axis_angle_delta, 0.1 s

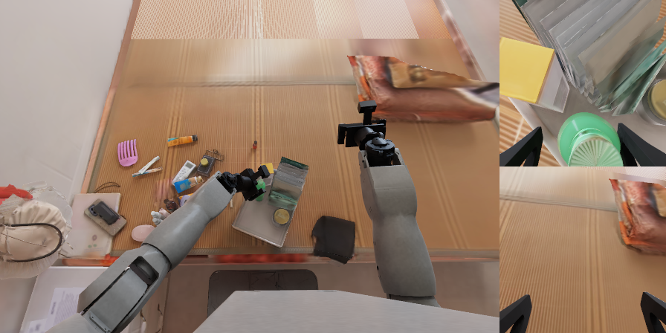R 610 -289 390, 81 -9 -58, 0 -99 15, 89. L 493 20 144, 25 -59 -77, -92 -39 1, 63. Base. Camera 161 61 1077, 40 0 -91, -1 -100 0

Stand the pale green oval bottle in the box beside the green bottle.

right position: 0.0 0.0 0.0; rotation: 0.68 0.73 0.02 0.2
left position: 0.0 -0.1 0.1; rotation: -0.64 -0.65 -0.41 0.3; gripper: 6.4
base: 0.0 0.0 0.0
